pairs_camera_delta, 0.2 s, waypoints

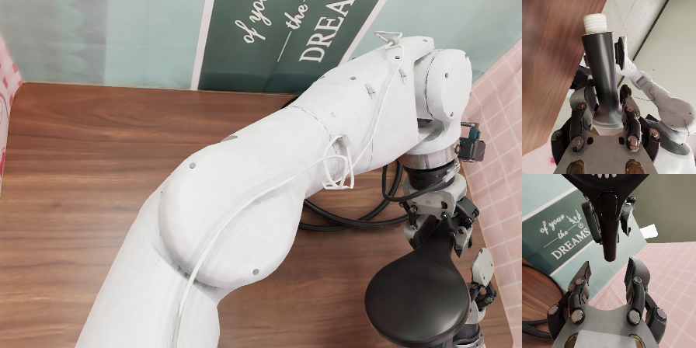R 293 115 710, -16 -94 -31, 77 8 -63, 63. L 257 97 662, 32 81 49, 70 14 -70, 40. Camera 871, 25 -39 -89

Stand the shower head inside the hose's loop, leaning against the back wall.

R: position x=-3 y=-15 z=-5 rotation rx=+0.6 ry=+0.9 rz=-0.2 grip=-1 | L: position x=+0 y=-1 z=-1 rotation rx=+0.0 ry=+0.1 rz=+0.0 grip=-40
